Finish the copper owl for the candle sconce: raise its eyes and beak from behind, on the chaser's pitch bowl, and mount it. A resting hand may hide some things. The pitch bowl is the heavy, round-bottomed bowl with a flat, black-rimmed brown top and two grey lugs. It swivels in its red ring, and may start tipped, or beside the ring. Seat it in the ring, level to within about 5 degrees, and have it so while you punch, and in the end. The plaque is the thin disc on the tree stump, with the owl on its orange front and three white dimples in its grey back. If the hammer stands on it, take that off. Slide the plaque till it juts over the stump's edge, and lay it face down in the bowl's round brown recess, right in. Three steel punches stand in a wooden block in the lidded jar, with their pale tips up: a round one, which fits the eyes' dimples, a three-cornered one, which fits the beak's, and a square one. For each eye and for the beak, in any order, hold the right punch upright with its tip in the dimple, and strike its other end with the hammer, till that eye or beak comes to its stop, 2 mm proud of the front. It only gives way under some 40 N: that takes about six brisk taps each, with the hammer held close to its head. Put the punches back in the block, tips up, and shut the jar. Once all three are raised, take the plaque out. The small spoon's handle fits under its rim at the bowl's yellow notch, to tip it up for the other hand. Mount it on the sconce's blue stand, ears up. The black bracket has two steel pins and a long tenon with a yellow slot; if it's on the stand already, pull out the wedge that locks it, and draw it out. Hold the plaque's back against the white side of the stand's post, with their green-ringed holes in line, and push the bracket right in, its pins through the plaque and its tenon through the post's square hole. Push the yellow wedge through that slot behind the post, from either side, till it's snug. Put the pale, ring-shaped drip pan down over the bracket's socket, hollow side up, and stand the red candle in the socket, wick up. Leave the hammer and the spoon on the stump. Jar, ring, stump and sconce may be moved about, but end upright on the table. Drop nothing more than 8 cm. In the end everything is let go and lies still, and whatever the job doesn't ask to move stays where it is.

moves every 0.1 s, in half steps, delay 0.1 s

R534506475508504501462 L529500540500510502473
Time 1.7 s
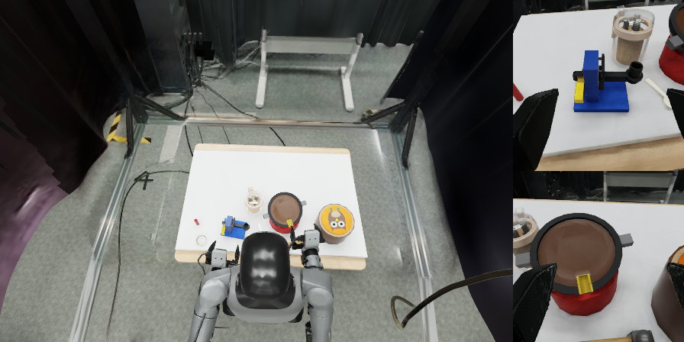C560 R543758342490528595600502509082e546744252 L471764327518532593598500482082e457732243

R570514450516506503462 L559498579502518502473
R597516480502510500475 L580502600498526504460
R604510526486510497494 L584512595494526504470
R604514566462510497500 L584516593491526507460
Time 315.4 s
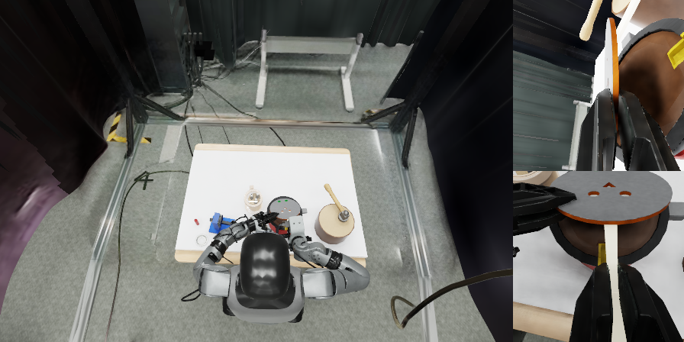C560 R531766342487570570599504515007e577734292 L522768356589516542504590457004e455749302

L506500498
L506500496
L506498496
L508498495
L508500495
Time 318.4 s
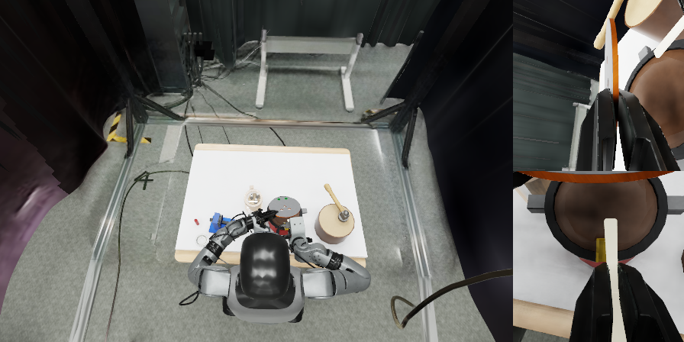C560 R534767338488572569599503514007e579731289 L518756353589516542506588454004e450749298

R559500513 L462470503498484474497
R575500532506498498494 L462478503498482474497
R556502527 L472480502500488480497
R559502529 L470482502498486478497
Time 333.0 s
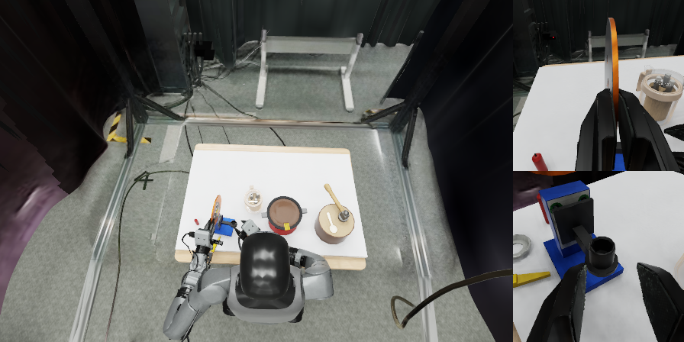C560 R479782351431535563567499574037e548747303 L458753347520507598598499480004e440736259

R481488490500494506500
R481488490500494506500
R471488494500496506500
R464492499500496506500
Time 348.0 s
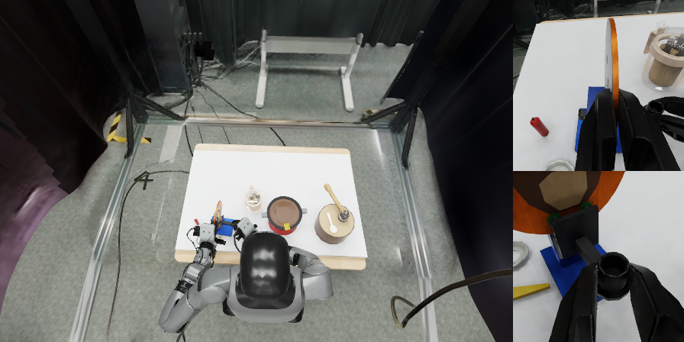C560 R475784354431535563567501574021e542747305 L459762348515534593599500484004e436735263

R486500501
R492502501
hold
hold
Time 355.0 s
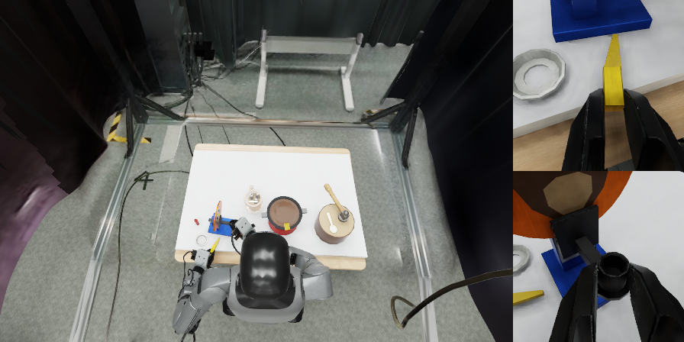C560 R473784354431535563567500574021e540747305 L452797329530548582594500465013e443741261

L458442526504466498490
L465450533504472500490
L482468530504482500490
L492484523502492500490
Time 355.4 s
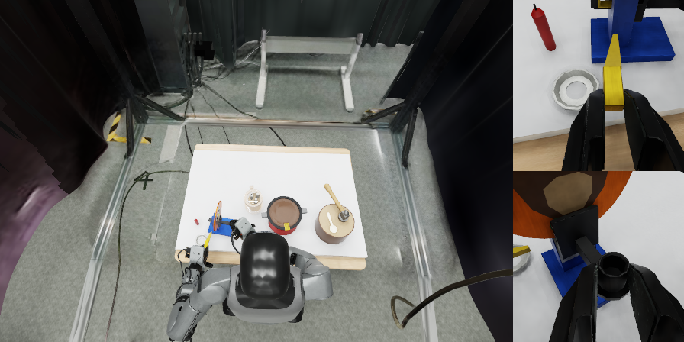C560 R473784354431535563567500574021e540747305 L447789332518547587598500480013e442738258

L498492520
L500494520
L499494516
L499496510
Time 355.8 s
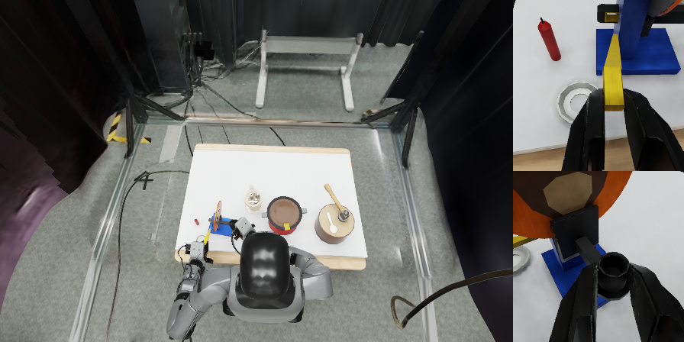C560 R473784354431535563567500574021e540747305 L447788336516547587598500482013e441738259

L498496506
L498496504
L498496504
L498496504
L498496504
L498496504
L498496504
L498496504
L498498502
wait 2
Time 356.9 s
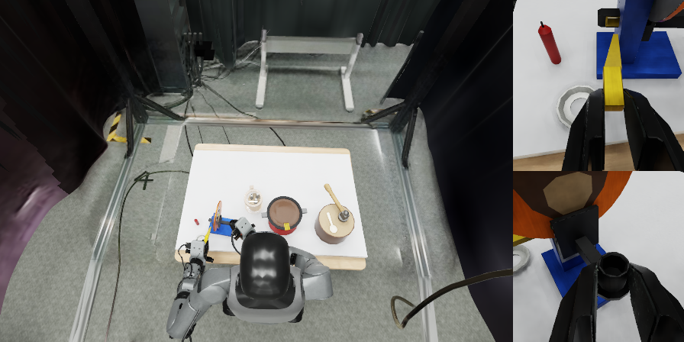C560 R473784354431535563567500574021e540747305 L447788337516546587598499482013e441738260

L499498508
L499498514
L501500516
L501500510
L503502508
L503502512
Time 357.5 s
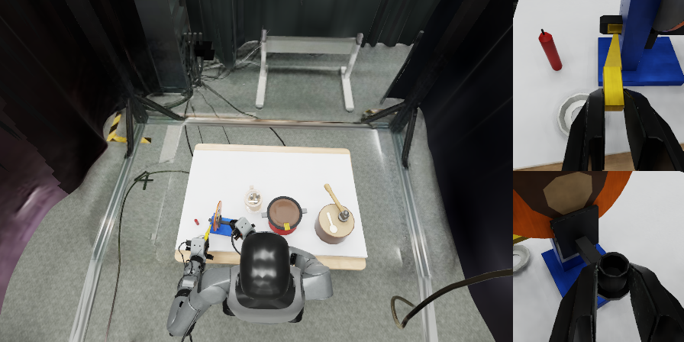C560 R473784354431535563567500574021e540747305 L447788339516546587598500482013e441739261

L503502514
L501502510
L503504508
L503502512
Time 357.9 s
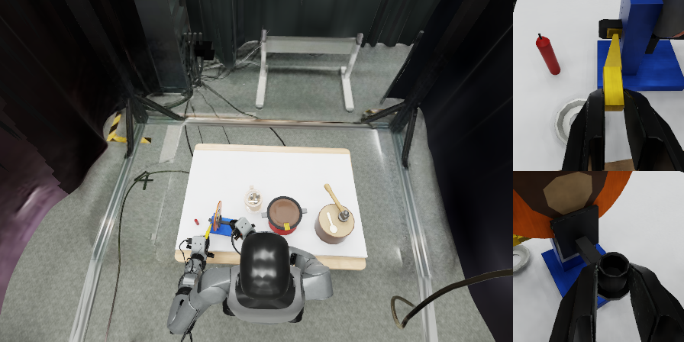C560 R473784354431535563567500574021e540747305 L448788341516546587598500482013e441740263

L503502512
L503502512
L503502514
L503502514
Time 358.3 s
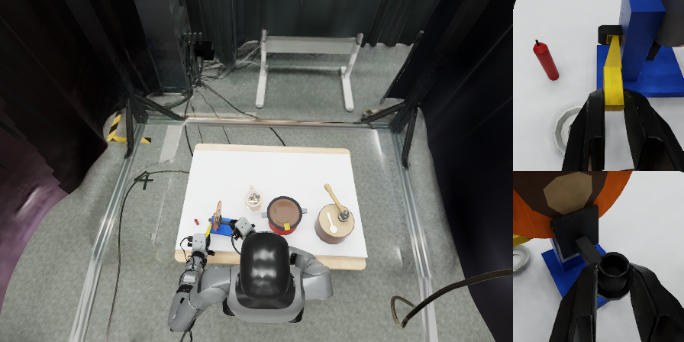C560 R473784354431535563567500574021e540747305 L449788343516546587598500482013e441741264

L503502514
L503502514
L503502512
L503502512
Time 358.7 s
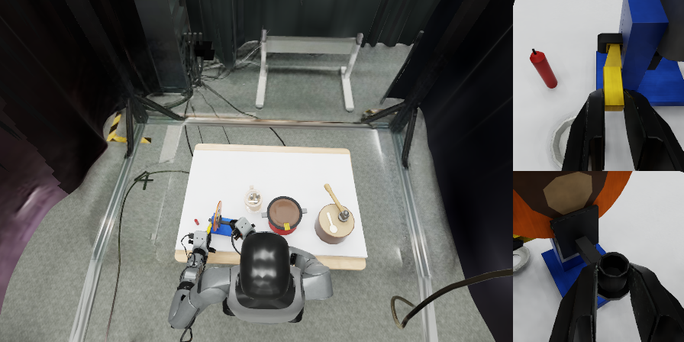C560 R473784354431535563567500574021e540747305 L449788346516547587598500482013e441742266

L505502514
L505504512
L502504506
hold
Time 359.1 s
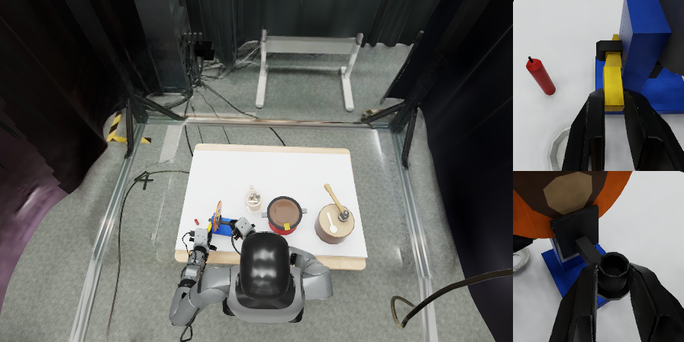C560 R473784354431535563567500574021e540747305 L450788348516547587598500482013e441742268

hold
hold
L502500506
L505500510
R500498498 L505500512
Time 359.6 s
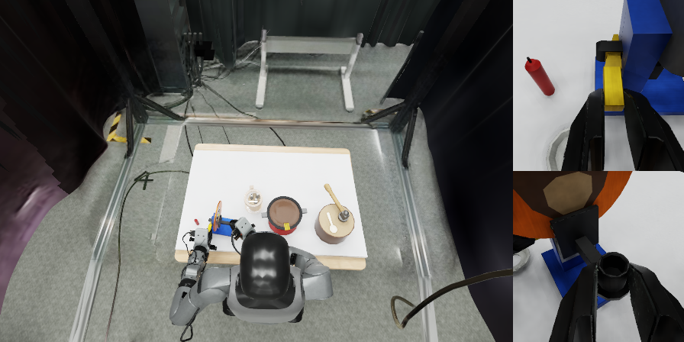C560 R473784354431535563567500574021e540747305 L450788348516547587598500482014e441743268

R500500496500498500490 L503500510
R499500492500496500490 L501500508
R497500492500494502490 L501500508
R497500488500494502490 L499498510
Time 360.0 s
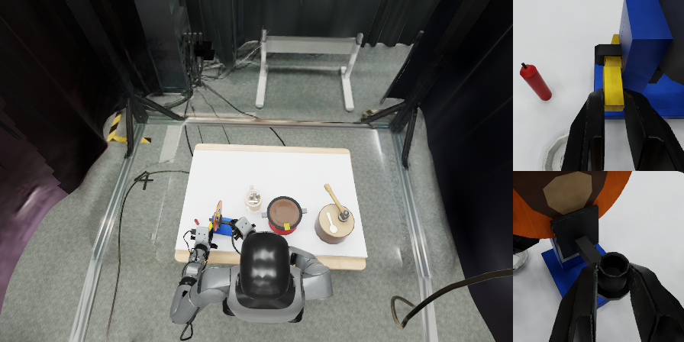C560 R473784354431535564568500573021e541747305 L451788349517547587598499482014e441743269

R495500486498492502490 L499498510
R493500485498492500490 L497498510
R491500483498490502490 L497498510
R491500485498492502490 L495498512
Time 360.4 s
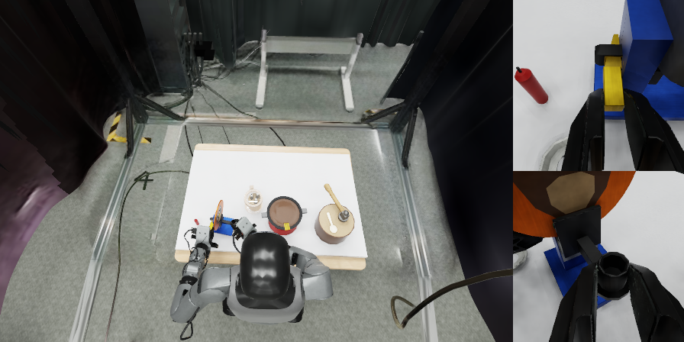C560 R474783355431535563567499574021e541747305 L452788350518547586598499481014e441744270

R491500485498492502490 L495498514
R500500500500500500490 L500500500500500500490
R500500500 L500500500
hold
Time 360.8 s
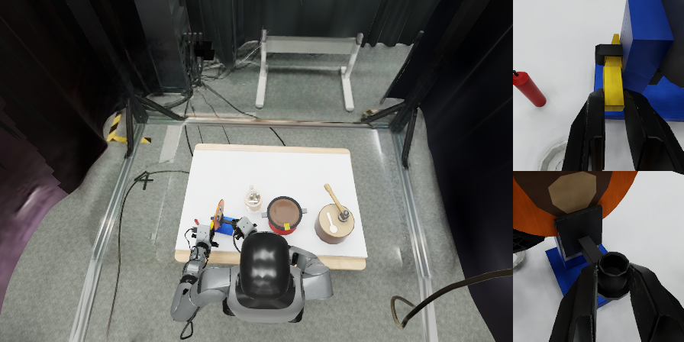C560 R474783355431535563567499574021e542747305 L452788351518547586598499480013e441744271

R498502496
R498502496
R498502496500498500518 L500500502500500500514
R498502496500498500518 L498500502500500500512
R498502496500500500515 L500498502500500500509
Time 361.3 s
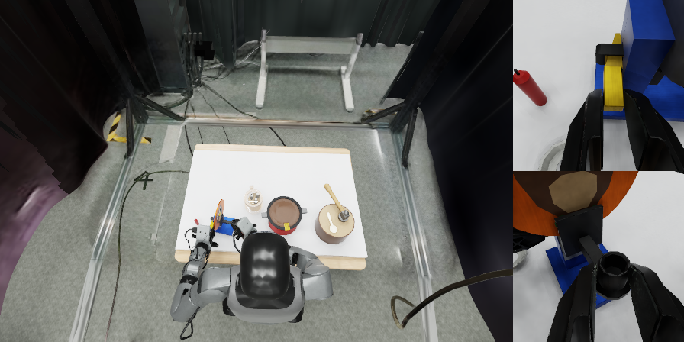C560 R474784354431535563567499574029e542747305 L452788351517547586598499481019e441744271

R498496500
R498496502
R498496502
R498494502
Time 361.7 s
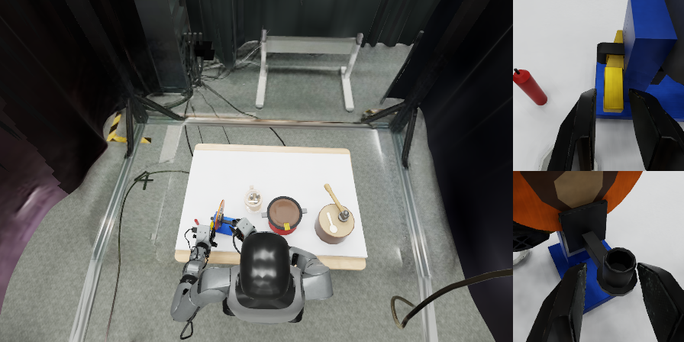C560 R474784354431536562567500574037e542747305 L452788351517548586598499481024e441743270

R498494502 L494486476
R498494502 L488476453
R515480487 L469482442500504500517
R534464471 L455496445500506502517
R559442461 L440510449500508502530
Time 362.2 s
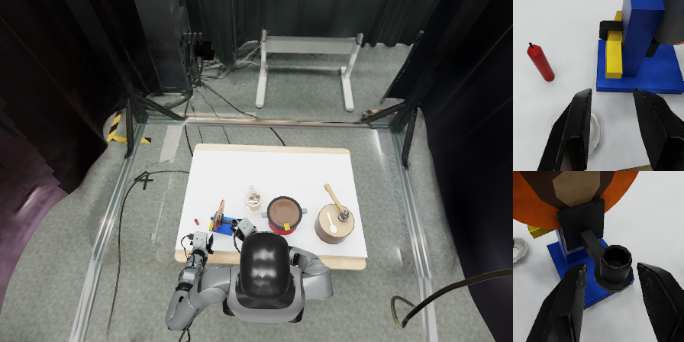C560 R479783352432537563567498574037e547746304 L448787341519549585598499479039e439739264

R567424460498500504500 L431520447498508504522
R577414464498506504500 L443528463498506504515
R581412465496510504500 L460528477498504502505
R590420469498518506500 L479532492
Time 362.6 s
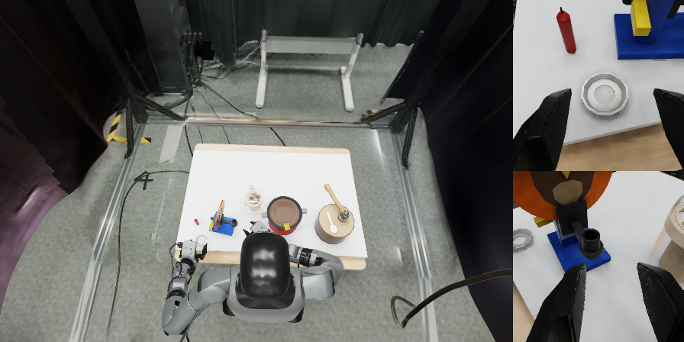C560 R493772346434538565570498572037e564742300 L439791335522551583597499475063e438738263

R600434472496524504500 L490534501
R608448473498534506500e572446446 L498526498
R614460475500542506500 L498516494
R622470476500548506500 L499506492
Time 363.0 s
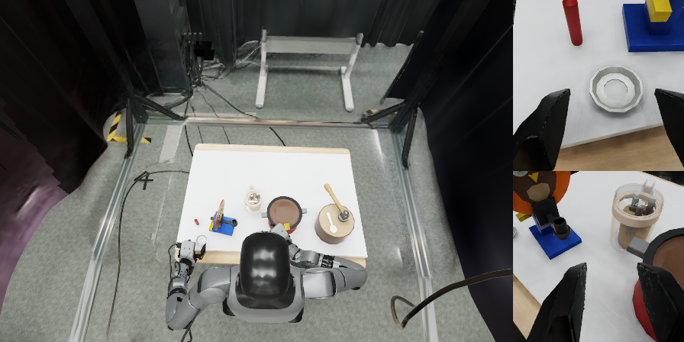C560 R511765341446541573580499560037e577734292 L438794336522550584597499475064e439740265

R624474474500548504500 L497506492
R623468482504548502500 L500506494
R617470484504546504500 L500506494
R586474491506536503500 L500504494
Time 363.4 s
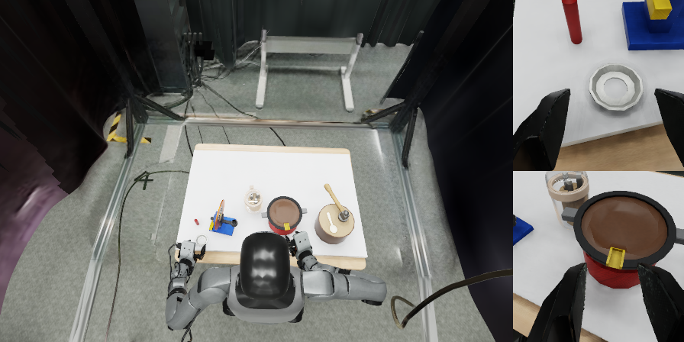C560 R537763334473545585595501530037e585722281 L438794336522550584597500475064e439740265

R560480495506524503500 L498504494
R542484499506516502500e506472502 L498504496
R544490494502514500500e506470503 L498504496
R530498494500510498500 L498504494
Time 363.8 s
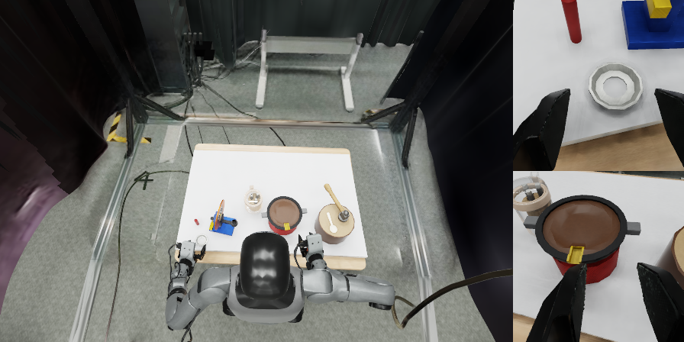C560 R545760334482542589598501519037e586716278 L438795336522550584597499475064e439740265

R516502495498506500500 L500504494
R508502497 L500502494
R506502498 L500502496
R506502498
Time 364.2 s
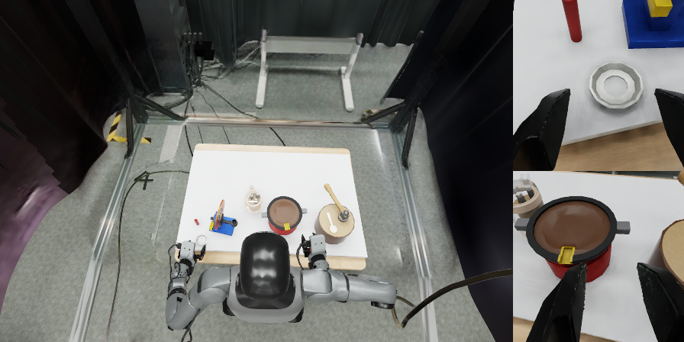C560 R547760334485542589599502516037e587714278 L438795336522550584597499475064e439740265

R506502498 L500504496
R506502498 L500504496
R506502498 L500504494
R506502498 L498504494
R506502498 L498504494
R506502498 L498504496
R504502498 L498504496
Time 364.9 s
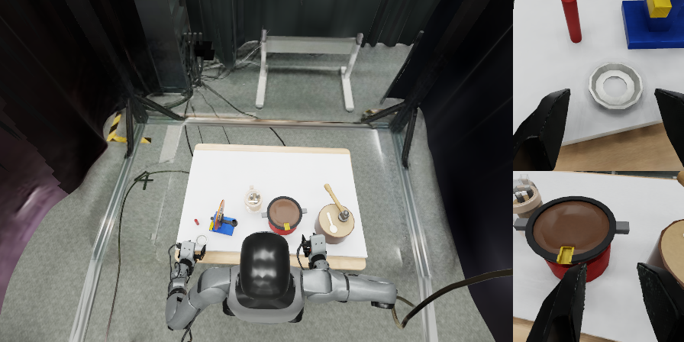C560 R547760334485542589599502516037e587714278 L438795336522550584597500475064e439740265

R504502498 L500504494
L500504494
L500502494
L500502496
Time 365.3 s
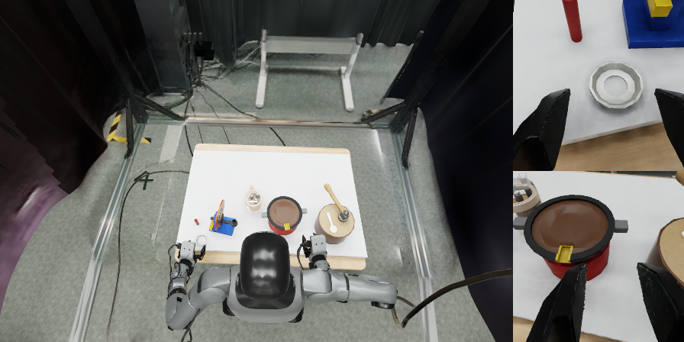C560 R548760333486542589599502515037e587714278 L438795336522550584597500475064e440740265

L500502496
L500504496
L498504496
L500504496
L498504494
L498504494
L498504494
L498504494
L498504496
L502514506
L507522513498502502500
L509526513
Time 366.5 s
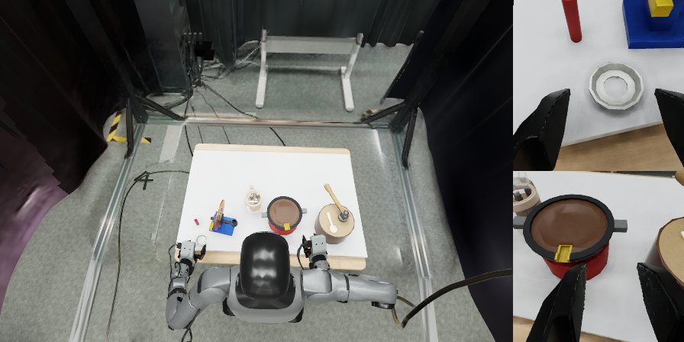C560 R548760333486543589599501515037e587714278 L439796338522550584597500475064e440741266

L506522505498504502500
L506520502
L504518502
L506518503496502500500
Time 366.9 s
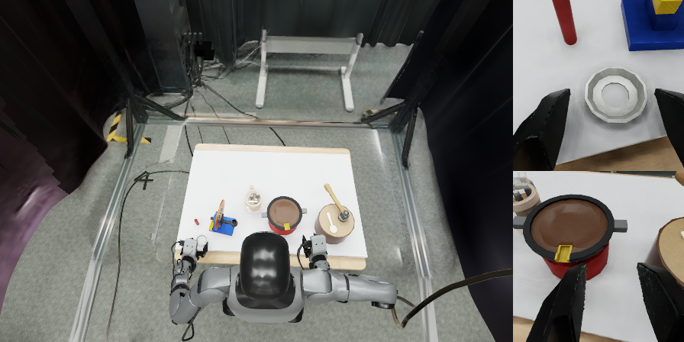C560 R548760333486543589599501515037e587714278 L440798340523550583596500473064e441743270

L504514500
L504514500
L504516502498502500500
L506516503
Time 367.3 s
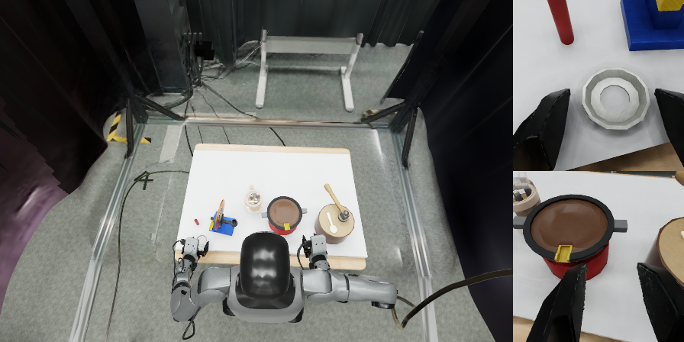C560 R548760333486543589599501515037e587714278 L440800341523551583596500473064e442744271

L504512498
L502508494
L502504494498502500494
L502504496498502500494
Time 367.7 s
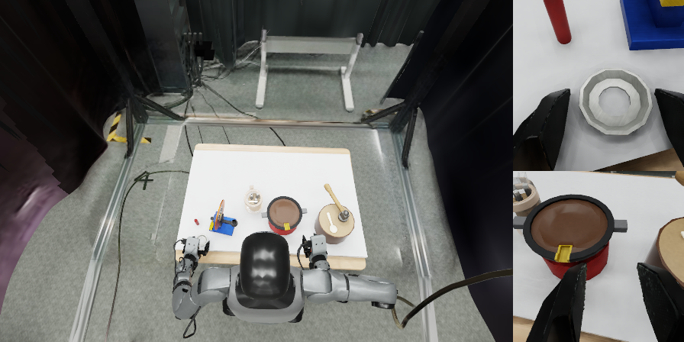C560 R548760333486543589599501515037e587714278 L441801342524551583596500472063e442745273

L502504496498502500489
L500504496498502500489
L500504496498500500489
L500504496498500500489
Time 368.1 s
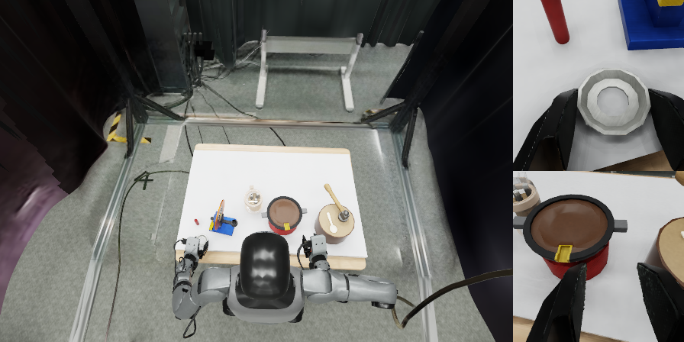C560 R548760333486543589599501515037e587714278 L441801341525551583596500472050e442745273

L500504496498500502489
L500504494498502500494
L500504494498502500494
L500504494498500500494
